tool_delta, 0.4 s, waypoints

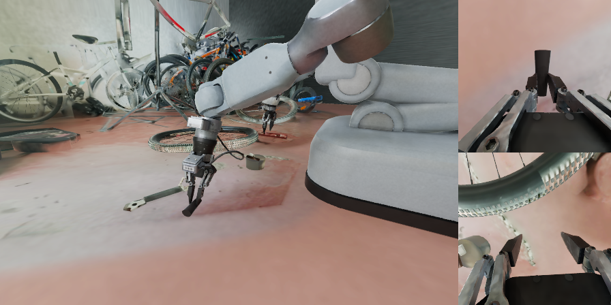R 230 320 1272, -10 99 5, 66 3 76, 69. L -102 346 529, -18 94 -28, -95 -10 29, 17. Camera 457, 0 34 94, 100 0 0

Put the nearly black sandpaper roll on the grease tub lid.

R500500500500500500501 L401487449483494551483
